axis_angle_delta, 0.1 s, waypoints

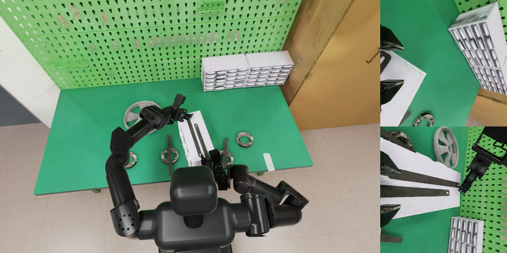R 369 -101 256, 84 21 -50, 25 -97 1, 46. L 656 -14 250, 48 -60 -64, -73 -68 9, 45. Camera -119 5 1371, 52 -2 -85, -6 -100 -2

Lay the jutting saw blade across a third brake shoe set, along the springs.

right position: -1.7 -0.3 -0.2; rotation: 0.44 -0.05 -0.90 1.1
left position: 0.0 -0.1 0.0; rotation: 0.02 -1.00 -0.07 0.1; gripper: 4.7
